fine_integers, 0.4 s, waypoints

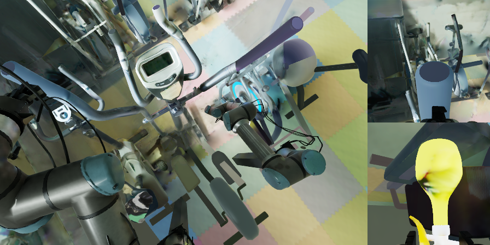R 337 -492 393, -80 -52 -29, 54 -84 4, 52. L 736 307 1634, 75 -15 -65, -20 -98 1, 0. Camera 366 86 2074, 15 -11 -98, -58 -81 0
33746,-49153,39286,21888,6078,-15997,5226,73633,30718,163404,27581,-2728,12801,0

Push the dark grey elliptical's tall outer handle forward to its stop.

33762,-49154,39285,21885,6086,-16007,5187,76689,30471,163068,27582,-2727,12825,0
